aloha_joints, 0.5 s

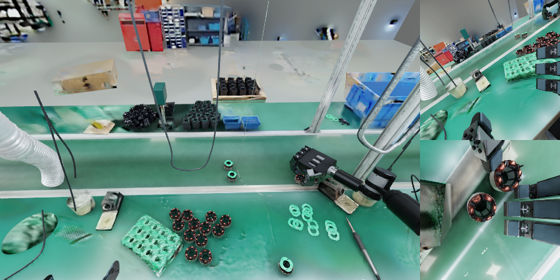R joints 139 -37 -145 -31 -9 -38 52, 672 -461 16, -1 -22 -98, -100 9 -1, 32, tips -112 -63 132, -115 -119 131, -77 -120 128, -53 -137 122. L joints -9 -65 -157 134 -116 -81 -16, 218 409 141, 89 29 -35, 30 -95 -3, 114, tips -111 41 144, -161 175 130, -136 197 130, -109 215 122. Torso joints 30. Base. Camera 41 2 819, 75 0 -66, 0 -100 0
[-0.158, -1.135, -2.749, 2.337, -2.020, -1.420, -0.280, 1.00, -0.111, 0.041, 0.144, -0.161, 0.175, 0.130, -0.136, 0.197, 0.130, -0.109, 0.215, 0.122, 2.427, -0.640, -2.536, -0.538, -0.163, -0.662, 0.901, 0.28, -0.112, -0.063, 0.132, -0.115, -0.119, 0.131, -0.077, -0.120, 0.128, -0.053, -0.137, 0.122, 0.030, 0.000, 0.000, 0.000]

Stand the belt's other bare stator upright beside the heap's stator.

[-0.158, -1.135, -2.749, 2.337, -2.020, -1.420, -0.280, 1.00, -0.112, 0.041, 0.144, -0.161, 0.174, 0.130, -0.135, 0.196, 0.130, -0.109, 0.215, 0.122, 2.427, -0.565, -2.560, -0.713, -0.188, -0.554, 0.988, 0.27, -0.112, -0.063, 0.133, -0.115, -0.119, 0.131, -0.077, -0.120, 0.128, -0.052, -0.136, 0.122, 0.030, 0.000, 0.000, 0.000]
